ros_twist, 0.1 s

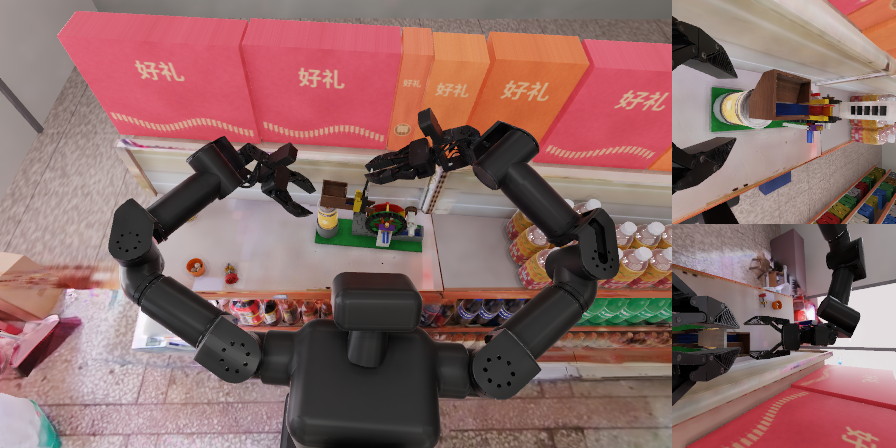R 478 -2 310, 1 87 -49, 100 -1 -1, 25. L 479 160 150, 0 -69 -72, -100 1 -1, 76. Camera -167 46 1088, 53 3 -85, 8 -100 1

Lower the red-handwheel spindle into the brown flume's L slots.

right_twist: {linear: {x: 0.007, y: -0.009, z: 0.063}, angular: {x: 0.00, y: 0.00, z: 0.00}}
right_gripper: {position: 0.014}
left_twist: {linear: {x: 0.000, y: 0.000, z: 0.000}, angular: {x: 0.00, y: 0.00, z: 0.00}}
left_gripper: {position: 0.076}
